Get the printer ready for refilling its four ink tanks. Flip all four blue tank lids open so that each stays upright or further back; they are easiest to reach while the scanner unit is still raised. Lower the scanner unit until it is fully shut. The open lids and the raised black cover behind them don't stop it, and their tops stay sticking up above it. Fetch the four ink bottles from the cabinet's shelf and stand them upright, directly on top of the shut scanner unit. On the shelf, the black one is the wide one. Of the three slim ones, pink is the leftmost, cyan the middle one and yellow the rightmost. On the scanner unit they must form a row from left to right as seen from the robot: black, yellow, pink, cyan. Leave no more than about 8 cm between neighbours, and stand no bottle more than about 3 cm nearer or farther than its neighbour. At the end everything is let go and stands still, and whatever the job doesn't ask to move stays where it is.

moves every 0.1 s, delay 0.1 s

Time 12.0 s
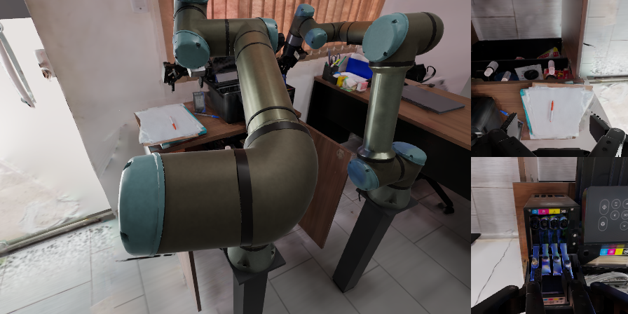C536 R561609579483593532412500453027 L462578452480587545409500459087

R500503503
R500503502501500500490
R500503503
R500503503501500501490
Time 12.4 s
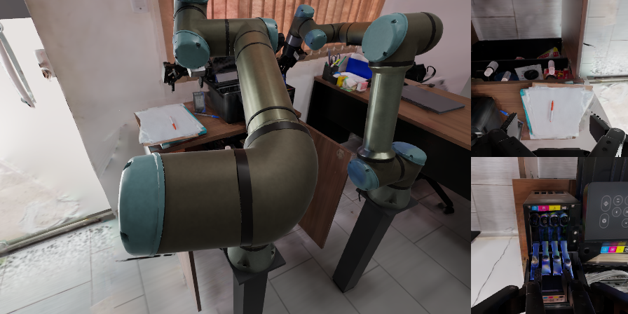C536 R560609580482593533412500453027 L462578452480587545409500459087

R500502502
R500502502
R501502501
R501502500
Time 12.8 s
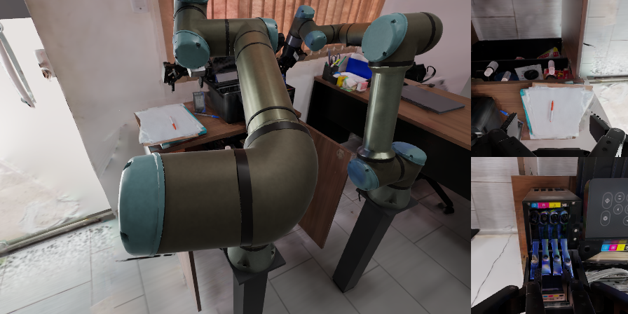C536 R560609581481592534412499452027 L462578452480587545409500459087

R501502500
R501502500
R501502500
R501502500
R501502500
R501502500500501500514
R501501500500501500507
R501501500500501499507
hold
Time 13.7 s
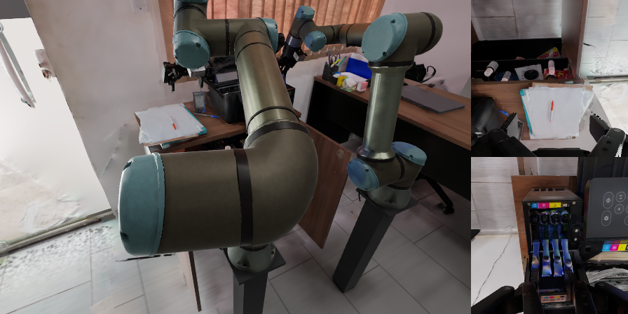C536 R561610581482592534412500453036 L462578452480587545409500459087

R502489495501500500500
R504480489
R508467481502500502500
R509462478503500502500
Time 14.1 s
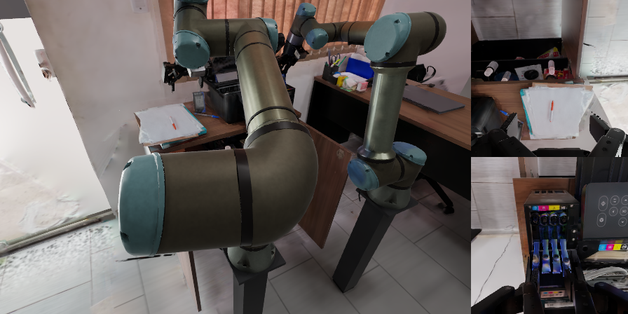C536 R562604578481592535412500453034 L462578452480587545409500459087

R508455472505500502500
R506454469506500502500
R500452468506500503500
R495451471506500503500
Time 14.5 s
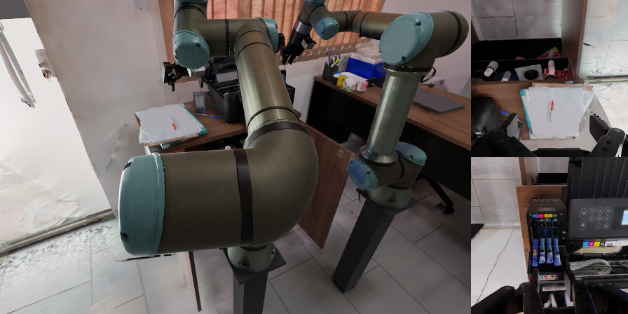C536 R564588568478588541412500453034 L462578452480587545409500459087

R483450479504500503500
R476449486503500502500
R468452500
R465457510500500499500
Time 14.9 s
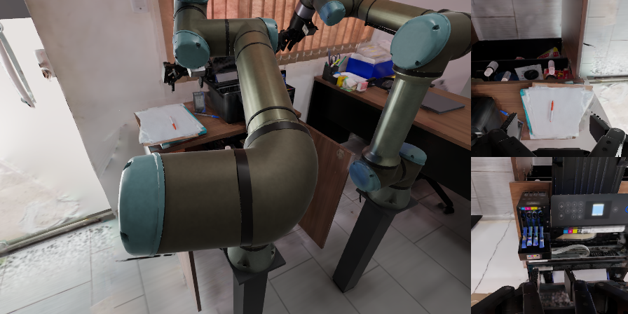C536 R556569562476586545412499453034 L462578452480587545409500459087

R464463519
R464465520498500499500
R468470521
R469472520498500499500
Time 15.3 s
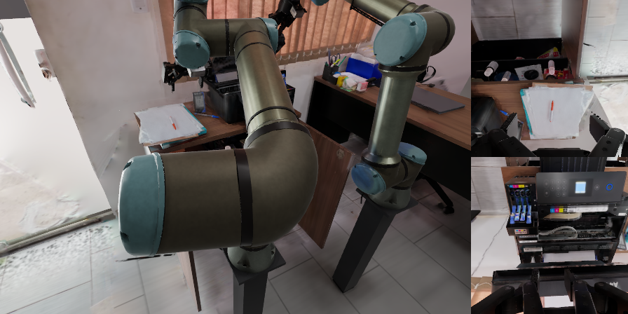C536 R543556569476587543412499453034 L462578452480587545409500459087

R473477519
R474478518498500499500
R485487511
R494494504
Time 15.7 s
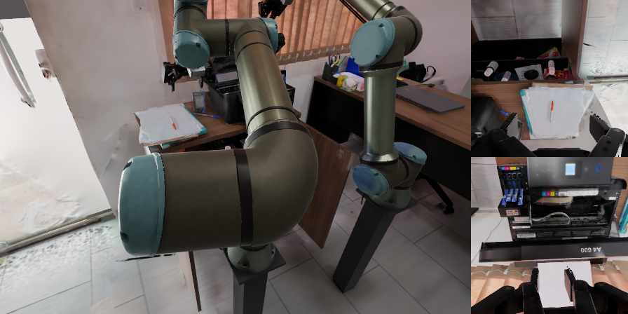C536 R534548576477588541412499453034 L462578452480587545409500459087

hold
hold
R500498499
R500498499
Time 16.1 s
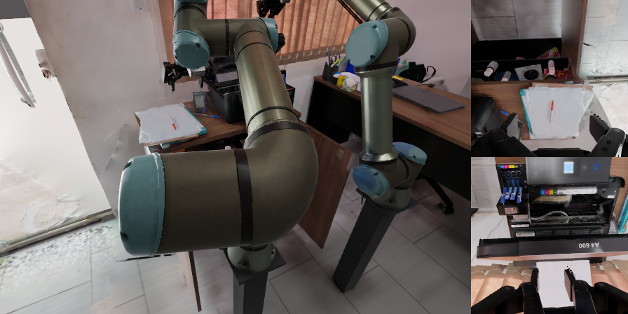C536 R534549576477588541412499453034 L462578452480587545409500459087

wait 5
R497504503
R495509506500500499500
R493514509
R493516509498500499500
R493515509
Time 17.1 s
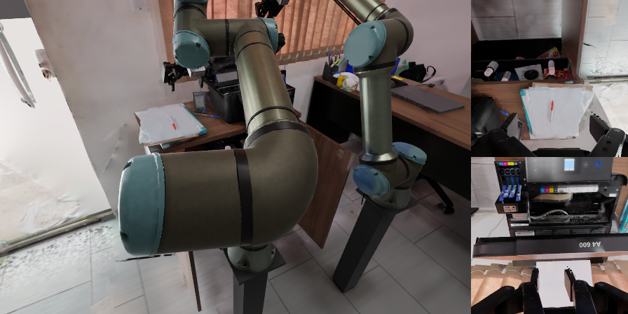C536 R533551578478588541412500453034 L462578452480587545409500459087

R493516509498500499500
R496511506
R495511506
R495511506498500499500
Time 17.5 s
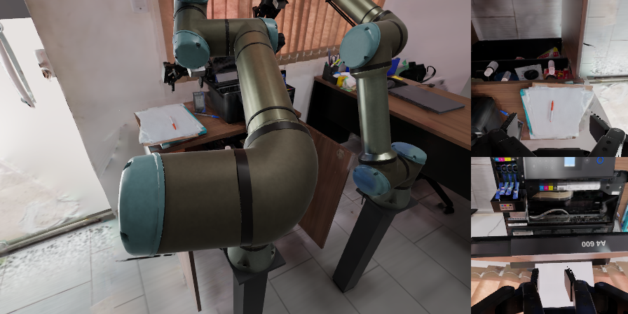C536 R531555580479589540412500453034 L462578452480587545409500459087

R493515509
R493516509
R493516509498500499500
R493516509
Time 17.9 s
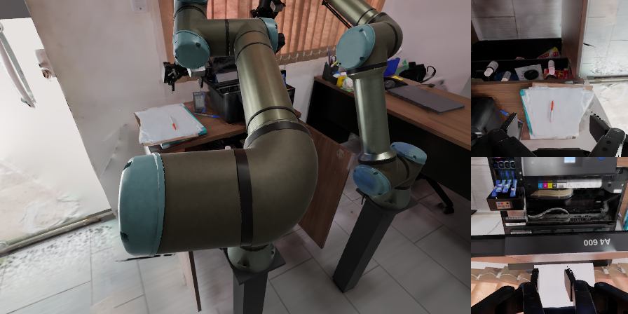C536 R528560583479590539412500453034 L462578452480587545409500459087

R495511506
R499510499
R503511493
R506513489
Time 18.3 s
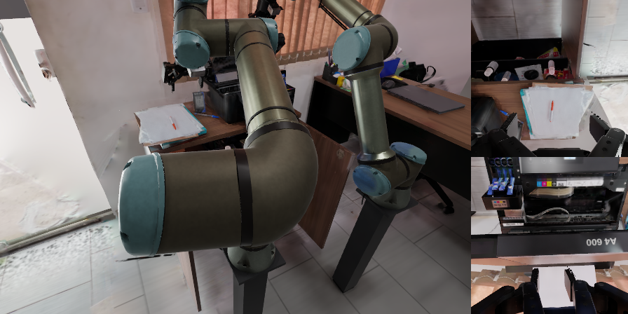C536 R528564584480591537412500453034 L462578452480587545409500459087

R506511489
R506512489
R505510491
R504511491
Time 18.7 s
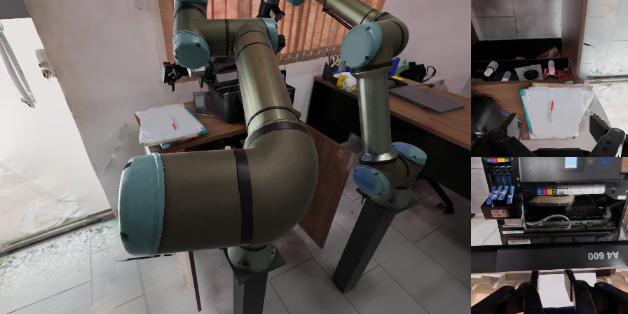C536 R530567580480590538412500453034 L462578452480587545409500459087

R504512491
R505514490
R505514490
R505513490
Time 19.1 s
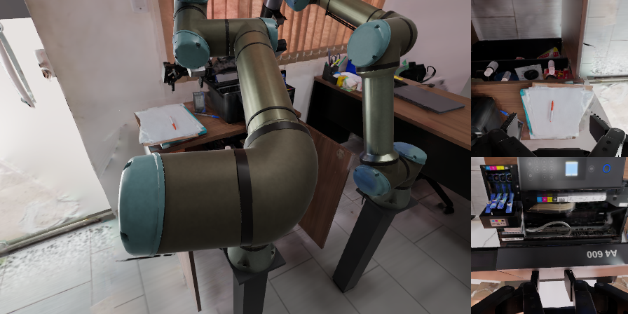C536 R531571577480590538412500453034 L462578452480587545409500459087

R504512491
R504512492
R503513493
R504515492
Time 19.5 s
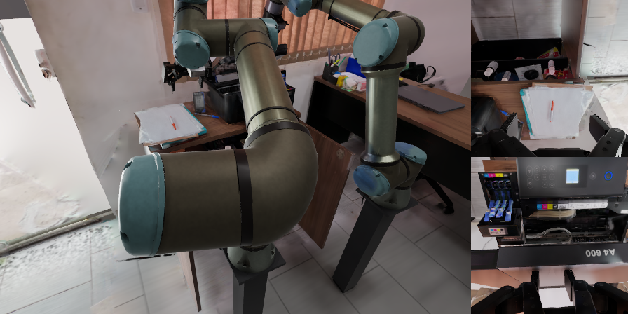C536 R533576573480590538412500453034 L462578452480587545409500459087

R504515492
R504515492
R503512493
R503513493
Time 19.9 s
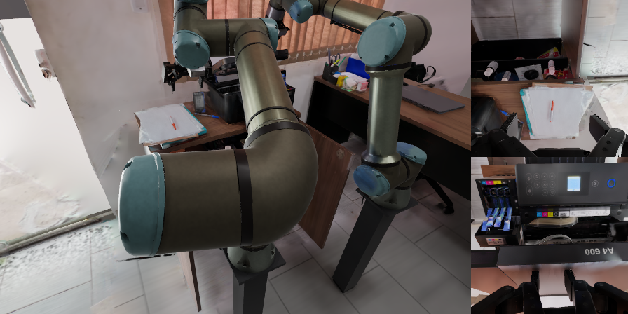C536 R534580571480590538412500453034 L462578452480587545409500459087

R503514493
R504516493
R503516494
R503516494
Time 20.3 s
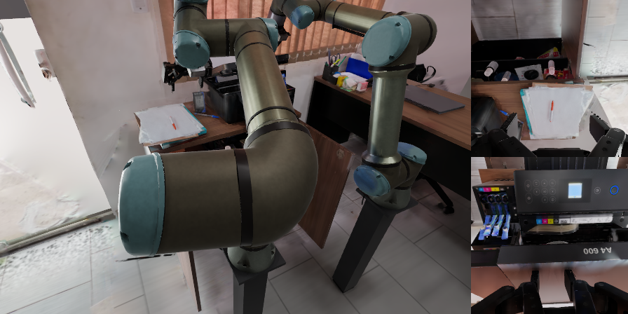C536 R535585568480590538412500453034 L462578452480587545409500459087

R503514495
R503514495
R503515495
R503517495
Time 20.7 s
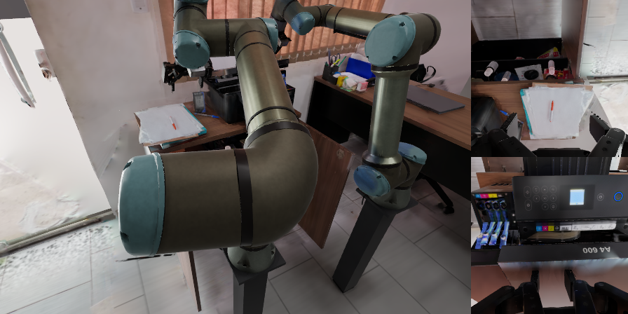C536 R536590567480590538412500453034 L462578452480587545409500459087

R502517495
R502517495
R502514495
R502514496
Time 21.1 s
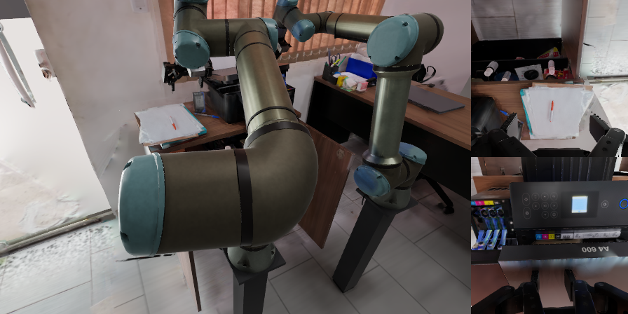C536 R537596565480590538412500453034 L462578452480587545409500459087

R501514497
R501515498
R501513498
R502512498
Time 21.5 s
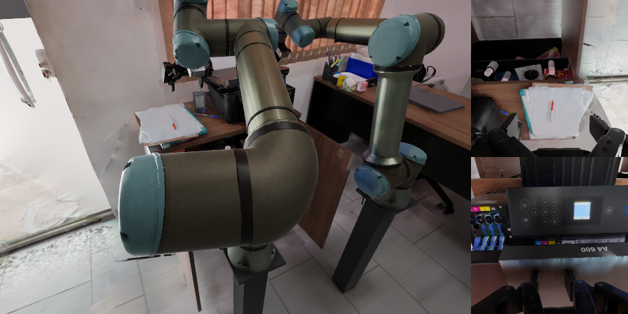C536 R537600564480590538412500453034 L462578452480587545409500459087

R502511498
R501510498
R501509498
R501508498
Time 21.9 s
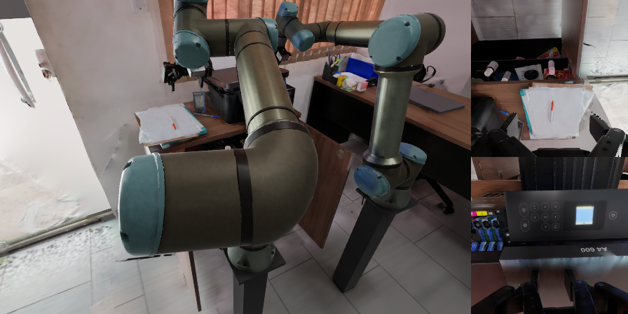C536 R538604564480590538412500453034 L462578452480587545409500459087

R501507499
R500507499
R500507499
R500508499
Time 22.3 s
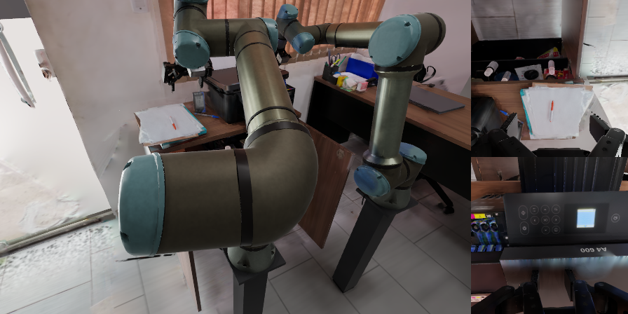C536 R538605563480590538412500453034 L462578452480587545409500459087

R501507500
R501507500
R501507500
R500506500
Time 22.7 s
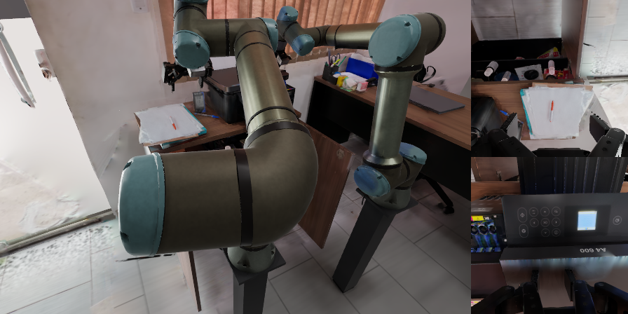C536 R538607563480590538412500453034 L462578452480587545409500459087

R500506500
R500506500
R501506500
R501506500
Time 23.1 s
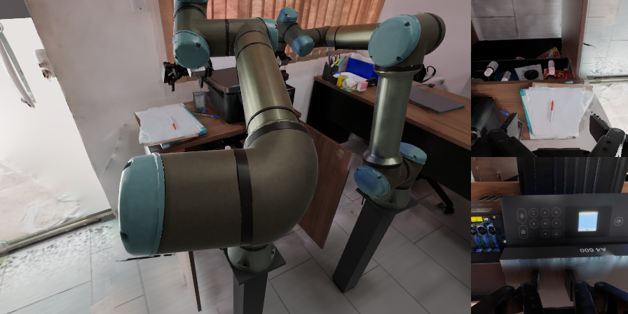C536 R538608563480590538412500453034 L462578452480587545409500459087

R501506500
R500506500
R500507500
R500507500
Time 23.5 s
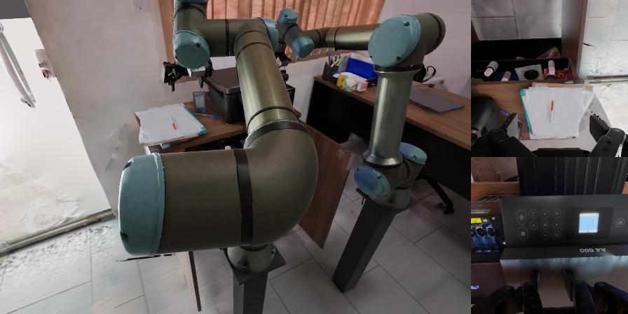C536 R538608563480590538412500453034 L462578452480587545409500459087

R501506500
R501506500
R501505500
R500504500
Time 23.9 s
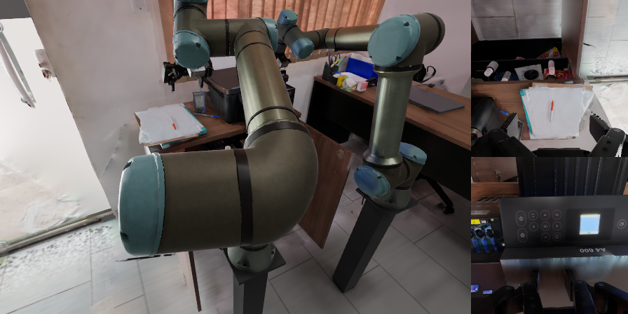C536 R538610563480590538412500453034 L462578452480587545409500459087

R500503500
R500503500
R501503500
R501503500
R500503500
R501503500
R507493497
R513483494
R524470490
R530464490
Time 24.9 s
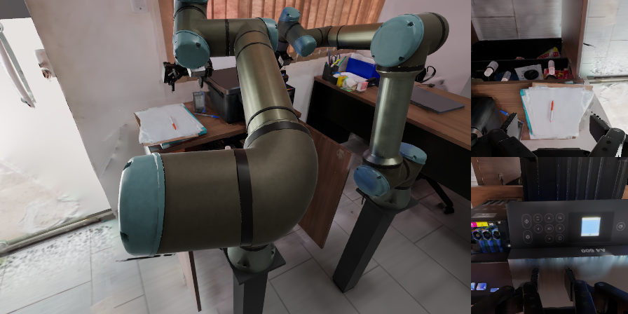C536 R542605561480591537412500453034 L462578452480587545409500459087

R539461489
R543462489
R547462489
R547462489
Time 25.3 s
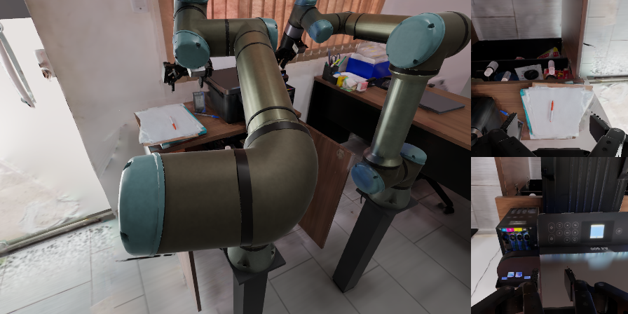C536 R555592558480591538412500453034 L462578452480587545409500459087

R548464489
R549464489
R549464491
R549464491
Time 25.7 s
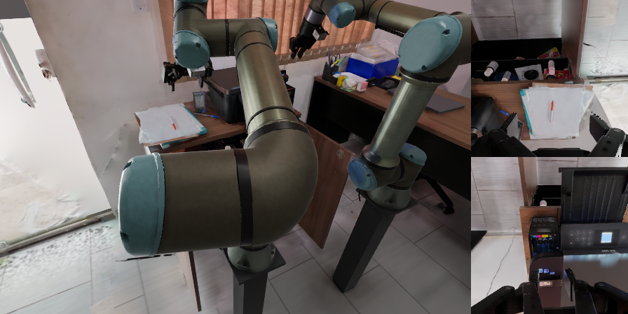C536 R575577553480591537412500453034 L462578452480587545409500459087

R549465491
R550465490
R551465490
R551466491
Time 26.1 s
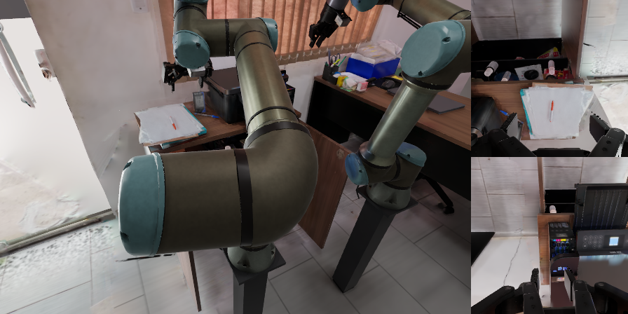C536 R593564550480591537412500453034 L462578452480587545409500459087

R550466491
R550466491
R551466491
R551467491
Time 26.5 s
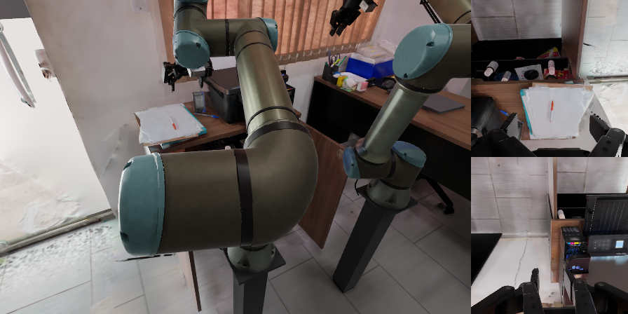C536 R609554547480591537412500453034 L462578452480587545409500459087

R532479494
R513491497
hold
hold
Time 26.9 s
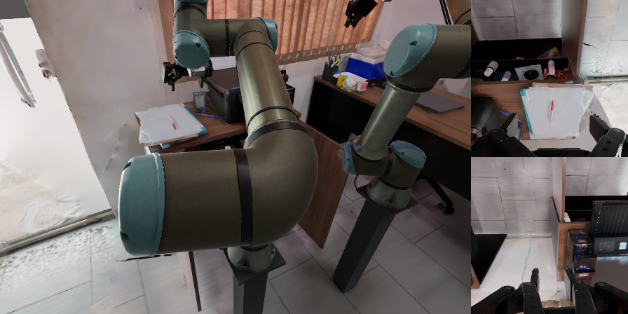C536 R620547545480591537412500453034 L462578452480587545409500459087

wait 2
L503505505
L513517519499501499500
L528537538498503498500
L546557553497504497500
L564575558496505497500
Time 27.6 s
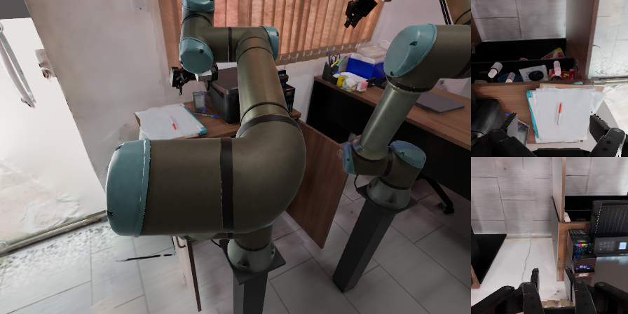C536 R620547545480591537412500453034 L470590464483588544408501462087

L582589555496505497500
L596599544496506497500
L604606528496506498500
L604606508496507499500
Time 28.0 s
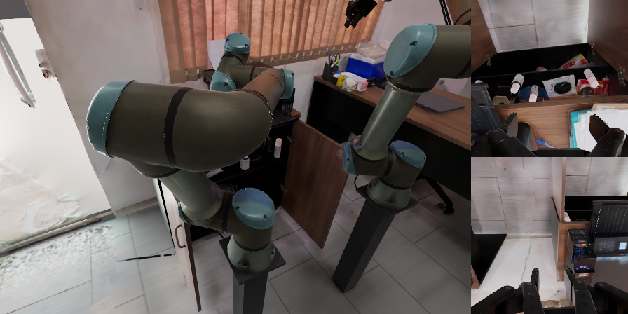C536 R620547545480591537412500453034 L503624481490591540405503468087

L598603489497507501500
L586594473498507501500
L571582464499506501500
L554568460499506501500
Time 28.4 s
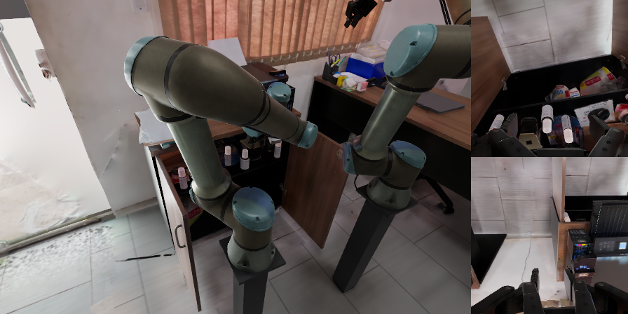C536 R620547545480591537412500453034 L536660474492592538403502477087

L538553463500505501500
L524538470500504501500
L513523482
L505510492
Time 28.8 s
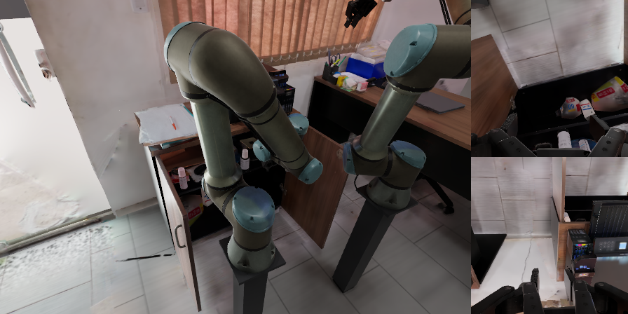C536 R620547545480591537412500453034 L547675463493592539402501482087

L501503498
hold
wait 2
L500500503501500500500
L503500511503500500500
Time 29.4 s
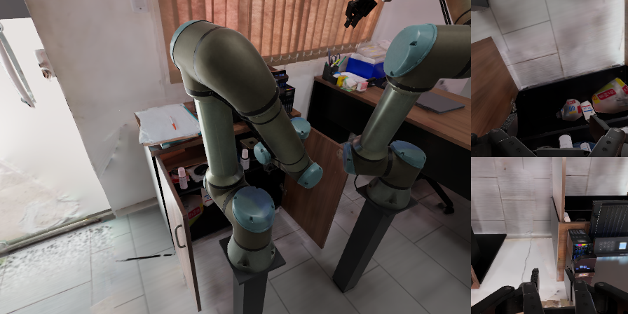C536 R620547545480591537412500453034 L548676462493592539402501482087

L507500523505500500500
L511500537507499500500
L512502548509499500500
L511506556511498501500
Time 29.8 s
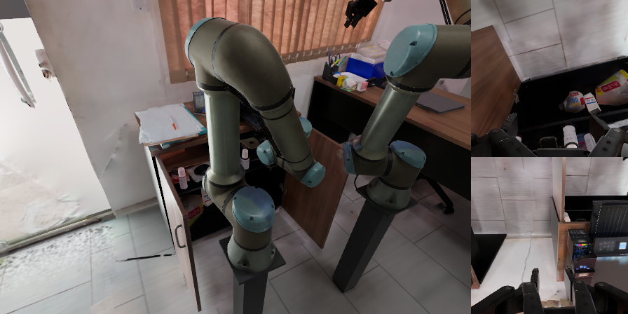C536 R620547545480591537412500453034 L551676474493588546402502481087

L507511562513497502500
L501516565514496502500
L494521566514496503500
L485527564514495503500
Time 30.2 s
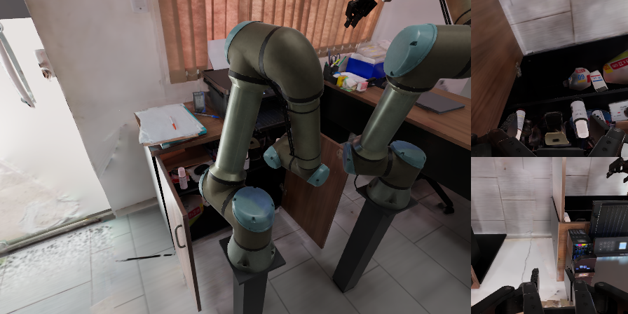C536 R620547545480591537412500453034 L552681497489579560403503478087

L477532560514494504500
L468537553514494505500
L463539544513493506500
L458539534512493506500
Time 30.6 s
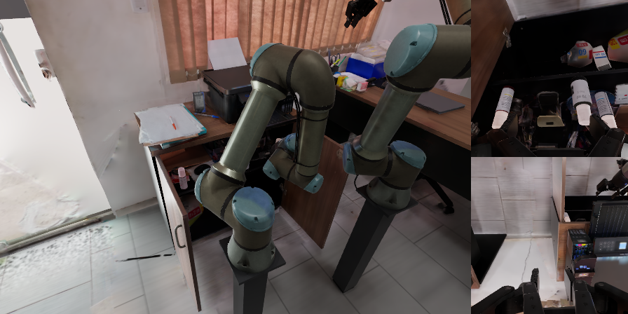C536 R620547545480591537412500453034 L542694518479566572404502471087

L457537524510493505500
L458534516509494505500
L463529509507494504500
L470523504505496503500
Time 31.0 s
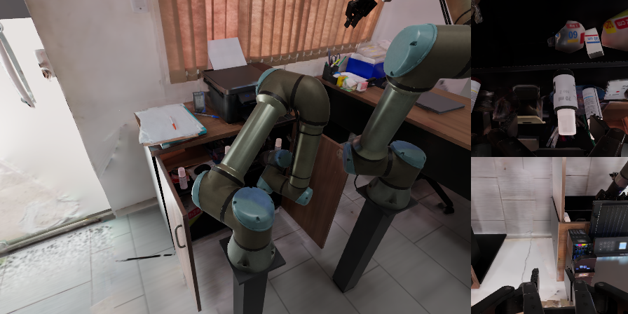C536 R620547545480591537412500453034 L527706524469555577407500463087

L481514502503497502500
L491507501
L498501500
hold
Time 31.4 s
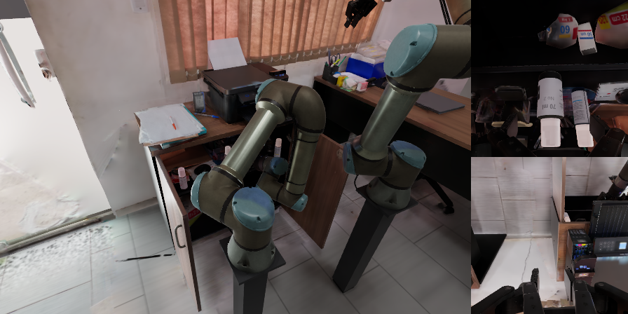C536 R620547545480591537412500453034 L522710525466553578408500460087

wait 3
L497508512
L488524537
L476538558
L474535553
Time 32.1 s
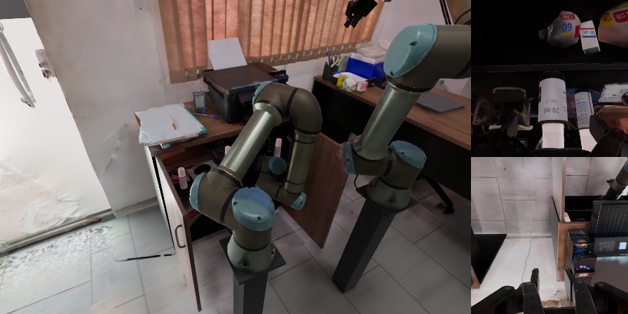C536 R620547545480591537412500453034 L518717536466552578408500460087

L484519528
L496506507
hold
hold
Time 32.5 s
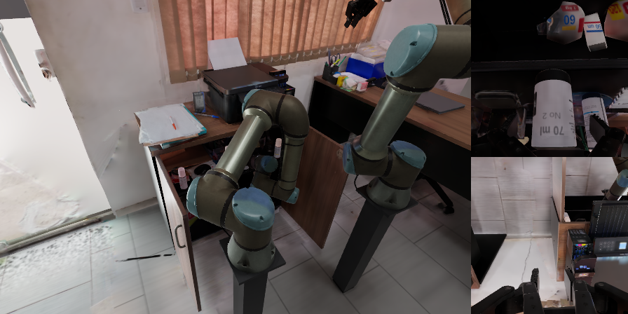C536 R620547545480591537412500453034 L514721543466553578408500460087

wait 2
L499500499500500500460
L499500499500500500460
L500500500500500500460
L500500501500500500460
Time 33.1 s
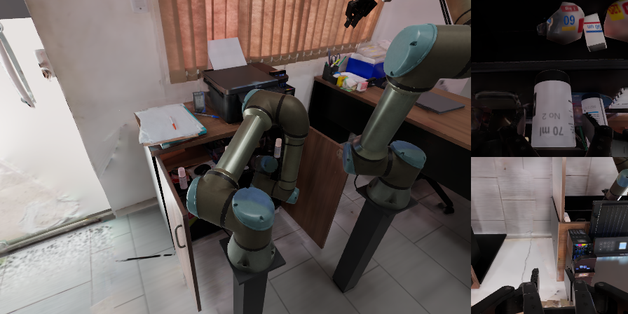C536 R620547545480591537412500453034 L514721543466553578408500460058

L500499500500500500460
L500499500500500500460
L500492498500501500460
L500486496500502500460
